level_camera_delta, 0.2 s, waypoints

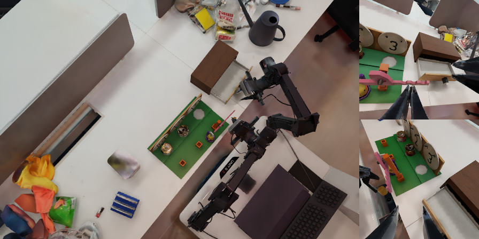R 290 1312 439, -70 66 -27, -36 0 93, 35. L 253 1320 322, -50 41 76, 65 -40 65, 3. Camera 1498, 0 97 24, 100 0 0

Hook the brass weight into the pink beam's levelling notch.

R500500501500501499501 L496498504501500500497
